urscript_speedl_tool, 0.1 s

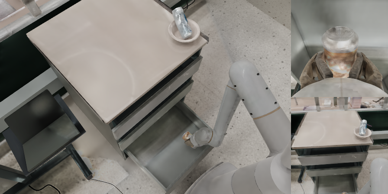R 282 1397 401, -20 96 21, -73 0 -68, 62. Camera 1598, 0 89 45, 100 0 0

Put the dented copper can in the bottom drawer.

speedl(in_tool([0.043, 0.005, 0.134, 0.00, 0.00, 0.00]), a=5)
rq_move(223)
